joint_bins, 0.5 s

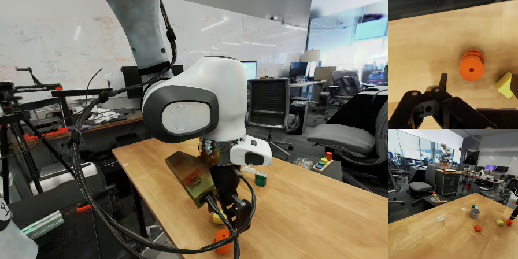R joints -18 19 0 -149 0 169 -11, 408 -132 79, 0 0 -100, 12 99 0, 80. Camera 205 -357 403, 51 80 -31, 83 -55 -6

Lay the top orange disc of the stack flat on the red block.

127 142 128 133 128 138 126 232
